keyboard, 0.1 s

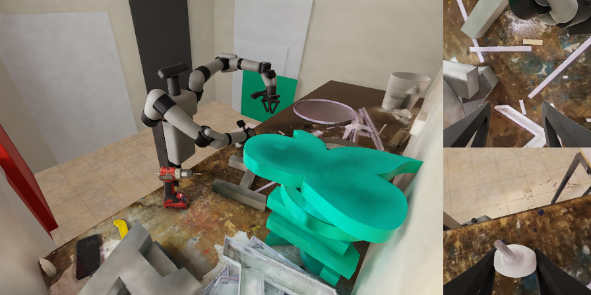R 113 756 1193, -41 65 64, 84 1 54, 36. L 267 507 1100, 3 97 -25, -28 25 93, 49. Camera 804, 0 56 83, 100 0 0

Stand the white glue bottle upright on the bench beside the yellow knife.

R> x5
